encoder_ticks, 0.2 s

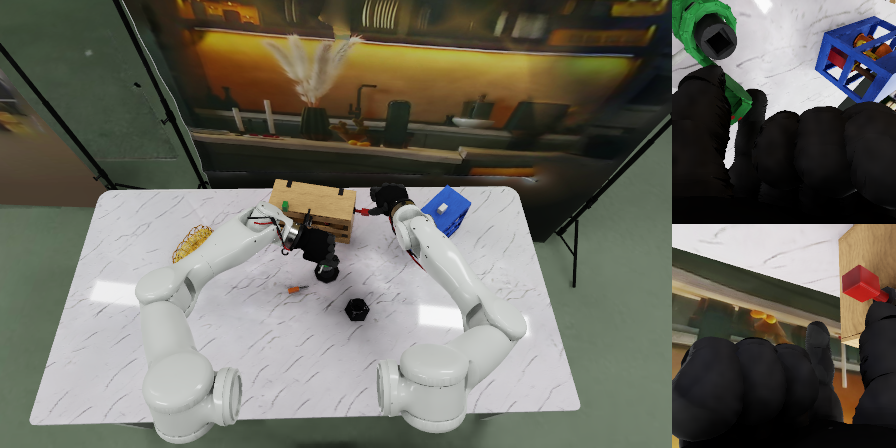R joints -50 -44 39 -87 -37 15 18, 594 -199 178, 15 62 -77, -97 24 0, 35, tips -5 -123 194, 0 -179 195, 10 -130 121, 20 -128 110, 29 -125 98. L joints 29 -62 -11 -72 108 -40 53, 428 -44 151, 15 -11 -98, -15 -99 9, 18, tips -37 141 182, -36 180 182, -16 137 116, -2 136 108, 9 134 100. Camera -108 -41 1298, 50 -2 -87, -4 -100 0
1483,1542,2488,1059,1629,2216,2255,35,-5,-123,194,0,-179,195,10,-130,121,20,-128,110,29,-125,98,2381,1341,1917,1232,3281,1591,2656,18,-37,141,182,-36,180,182,-16,137,116,-2,136,108,9,134,100

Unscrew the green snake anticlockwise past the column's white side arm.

1483,1542,2488,1059,1629,2216,2255,38,-5,-123,194,0,-179,195,10,-130,121,20,-128,110,29,-125,98,2419,1376,1883,1174,3238,1606,2578,0,-37,141,182,-36,180,182,-16,137,116,-2,136,108,9,134,100
